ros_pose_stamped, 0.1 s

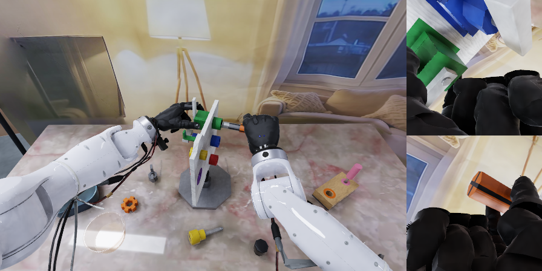R 566 -149 273, 67 25 -69, -74 25 -63, 19, tips -10 -133 178, -12 -169 181, -18 -134 104, -4 -136 98, 14 -135 95. L 610 1 267, -27 -95 14, 96 -27 -3, 41, tips 3 124 198, 5 181 186, 1 131 108, 14 131 99, 30 132 94. Camera 91 -13 720, 71 0 -71, 1 -100 0
right_pose: {position: {x: 0.5662, y: -0.1494, z: 0.2727}, orientation: {x: -0.598, y: 0.699, z: -0.134, w: 0.368}}
right_gripper: {position: 0.0195}
right_thumb: {thumb_x: -0.0100, thumb_y: -0.1327, thumb_z: 0.1783}
right_index: {index_x: -0.0117, index_y: -0.1686, index_z: 0.1811}
right_middle: {middle_x: -0.0179, middle_y: -0.1342, middle_z: 0.1043}
right_ring: {ring_x: -0.0040, ring_y: -0.1360, ring_z: 0.0980}
right_little: {little_x: 0.0136, little_y: -0.1346, little_z: 0.0953}
left_pose: {position: {x: 0.6105, y: 0.0007, z: 0.2668}, orientation: {x: 0.517, y: 0.406, z: -0.608, w: 0.446}}
left_gripper: {position: 0.0413}
left_thumb: {thumb_x: 0.0033, thumb_y: 0.1244, thumb_z: 0.1980}
left_index: {index_x: 0.0045, index_y: 0.1806, index_z: 0.1863}
left_middle: {middle_x: 0.0008, middle_y: 0.1307, middle_z: 0.1083}
left_ring: {ring_x: 0.0139, ring_y: 0.1308, ring_z: 0.0987}
left_little: {little_x: 0.0301, little_y: 0.1317, little_z: 0.0941}

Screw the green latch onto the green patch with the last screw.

right_pose: {position: {x: 0.5674, y: -0.1424, z: 0.2720}, orientation: {x: -0.597, y: 0.700, z: -0.133, w: 0.368}}
right_gripper: {position: 0.0004}
right_index: {index_x: -0.0120, index_y: -0.1690, index_z: 0.1813}
left_gripper: {position: 0.0000}
left_thumb: {thumb_x: 0.0032, thumb_y: 0.1242, thumb_z: 0.1980}
left_index: {index_x: 0.0039, index_y: 0.1814, index_z: 0.1867}
